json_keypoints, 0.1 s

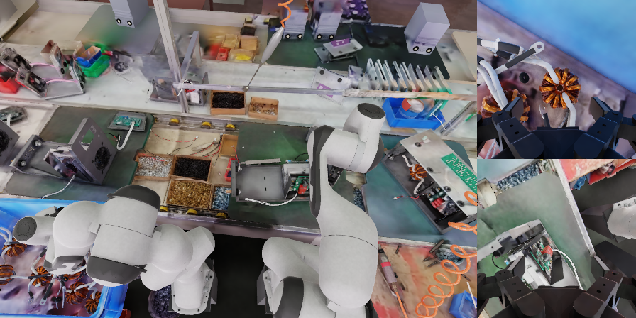R 279 -331 370, -1 -2 -100, -87 49 0, 85. L 115 670 117, 24 13 -96, 50 -87 1, 85. Camera -193 14 1195, 54 0 -84, 2 -100 1
{"right": {"points": [279.9, -328.8, 490.1, 324.7, -356.4, 370.1, 233.2, -304.9, 370.1]}, "left": {"points": [86.9, 654.2, 232.6, 141.5, 624.0, 117.5, 89.5, 715.1, 116.7]}}

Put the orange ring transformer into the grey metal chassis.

{"left": {"points": [96.5, 653.7, 193.0, 149.5, 622.9, 77.2, 98.1, 714.4, 77.0]}}
